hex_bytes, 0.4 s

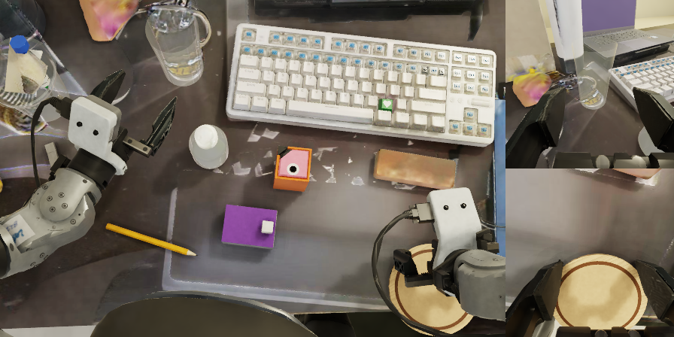R 229 716 56, -4 96 26, 99 1 12, 76. L -131 631 244, 46 15 88, 89 -1 -46, 69. Camera 729, 0 97 23, 100 0 0

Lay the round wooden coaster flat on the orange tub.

8707FC7A580F7D88058C08008008008008008001F2
